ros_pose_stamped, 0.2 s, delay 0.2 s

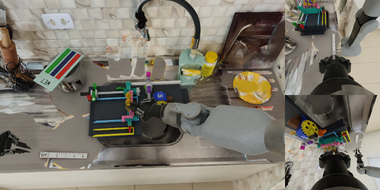R 511 -21 166, 43 76 -50, -87 49 1, 11. L 374 383 76, -2 -48 -88, -100 5 -1, 13. Camera 126 -62 952, 48 -2 -88, -4 -100 0
right_pose: {position: {x: 0.5113, y: -0.0215, z: 0.1660}, orientation: {x: -0.434, y: 0.748, z: 0.255, w: 0.432}}
right_gripper: {position: 0.0105}
left_pose: {position: {x: 0.3744, y: 0.3831, z: 0.0760}, orientation: {x: 0.667, y: -0.703, z: 0.173, w: 0.175}}
left_gripper: {position: 0.0128}

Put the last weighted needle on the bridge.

right_pose: {position: {x: 0.5116, y: -0.0215, z: 0.1559}, orientation: {x: -0.433, y: 0.748, z: 0.255, w: 0.433}}
right_gripper: {position: 0.0000}
left_pose: {position: {x: 0.3742, y: 0.3830, z: 0.0759}, orientation: {x: 0.667, y: -0.703, z: 0.173, w: 0.175}}
left_gripper: {position: 0.0131}
